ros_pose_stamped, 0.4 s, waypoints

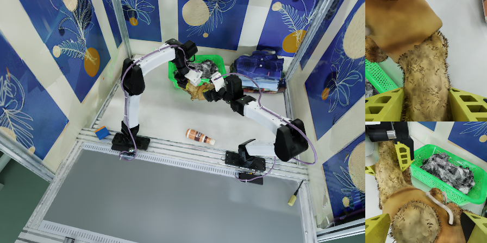R 273 -77 243, 70 61 -37, 71 -67 22, 75. L 298 42 214, 4 -31 -95, -87 46 -18, 40. Camera -502 -85 981, 58 12 -81, 20 -98 0
right_pose: {position: {x: 0.2735, y: -0.0771, z: 0.2431}, orientation: {x: -0.736, y: -0.382, z: -0.543, w: 0.133}}
right_gripper: {position: 0.0749}
left_pose: {position: {x: 0.2982, y: 0.0418, z: 0.2143}, orientation: {x: 0.498, y: -0.853, z: 0.144, w: 0.061}}
left_gripper: {position: 0.0400}

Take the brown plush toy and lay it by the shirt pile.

right_pose: {position: {x: 0.2715, y: -0.0730, z: 0.2430}, orientation: {x: -0.724, y: -0.392, z: -0.550, w: 0.140}}
right_gripper: {position: 0.0744}
left_pose: {position: {x: 0.2982, y: 0.0430, z: 0.2157}, orientation: {x: 0.500, y: -0.852, z: 0.142, w: 0.061}}
left_gripper: {position: 0.0000}
